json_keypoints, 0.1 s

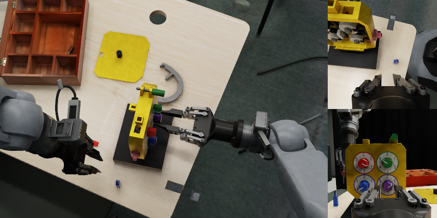R 441 187 81, -21 98 1, 98 21 0, 31. L 286 271 69, 13 -33 -93, -95 -32 -1, 27. Camera 108 33 1015, 35 15 -92, 40 -92 0
{"right": {"points": [466.7, 69.6, 80.0, 416.5, 181.6, 81.0, 466.4, 192.3, 80.8]}, "left": {"points": [271.0, 311.4, 181.1, 263.9, 263.8, 68.8, 308.1, 278.7, 69.3]}}

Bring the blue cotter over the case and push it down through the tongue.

{"right": {"points": [466.7, 69.7, 79.9, 416.0, 181.5, 81.0, 466.7, 192.4, 80.7]}, "left": {"points": [258.7, 310.6, 180.7, 254.1, 256.0, 71.3, 298.9, 272.5, 71.6]}}
